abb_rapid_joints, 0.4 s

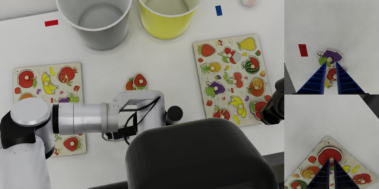R joints -25 -91 63 -116 -64 43 93, 208 -374 29, -1 0 -100, -65 76 1, 12. L joints -66 23 -83 -103 56 81 -98, 215 -18 30, -1 3 -100, 100 -1 -1, 24. Camera 104 31 1112, 21 -4 -98, -20 -98 0
T_ROB_R: MoveAbsJ [-25.2,-90.8,62.9,-116.3,-63.8,42.7,93.3], vmax, fine, tool0;
T_ROB_R: g_MoveTo 11.7;
T_ROB_L: MoveAbsJ [-65.8,22.7,-82.8,-103.1,56.2,81.2,-98.0], vmax, fine, tool0;
T_ROB_L: g_MoveTo 24.2;

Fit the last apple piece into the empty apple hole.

T_ROB_R: MoveAbsJ [-24.8,-90.2,63.0,-116.4,-61.5,42.7,94.4], vmax, fine, tool0;
T_ROB_R: g_MoveTo 0.0;
T_ROB_L: MoveAbsJ [-64.0,25.0,-84.0,-106.3,52.8,78.6,-98.7], vmax, fine, tool0;
T_ROB_L: g_MoveTo 25.1;
